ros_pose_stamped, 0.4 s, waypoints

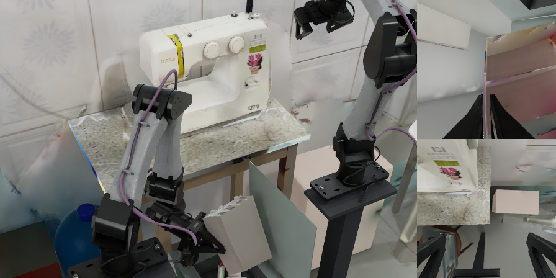R 272 -346 315, 47 0 -89, -1 -100 0, 90. L 20 47 -55, -78 -58 -23, 63 -74 -25, 7. Camera -711 441 903, 71 -35 -61, -44 -90 0
right_pose: {position: {x: 0.2723, y: -0.3465, z: 0.3146}, orientation: {x: -0.971, y: 0.004, z: -0.240, w: 0.001}}
right_gripper: {position: 0.0896}
left_pose: {position: {x: 0.0202, y: 0.0474, z: -0.0550}, orientation: {x: 0.704, y: 0.342, z: -0.611, w: 0.118}}
left_gripper: {position: 0.0067}

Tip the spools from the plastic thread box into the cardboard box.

right_pose: {position: {x: 0.2723, y: -0.3464, z: 0.3147}, orientation: {x: -0.971, y: 0.004, z: -0.240, w: 0.001}}
left_pose: {position: {x: 0.0175, y: 0.0606, z: -0.0275}, orientation: {x: 0.772, y: 0.280, z: -0.556, w: 0.132}}
left_gripper: {position: 0.0000}
